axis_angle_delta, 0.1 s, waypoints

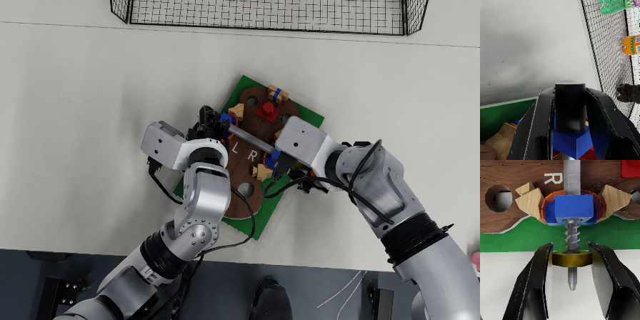R 326 -81 75, 14 50 -86, 96 -29 -2, 28. L 369 72 80, 77 24 -59, 64 -22 74, 22. Camera 144 -33 823, 22 5 -97, 21 -98 0

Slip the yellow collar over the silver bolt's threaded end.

right position: 0.2 0.4 -0.1; rotation: 0.83 -0.41 -0.39 0.3; gripper: 1.6
left position: 0.0 0.1 0.0; rotation: 0.35 0.67 0.65 0.7; gripper: 0.9
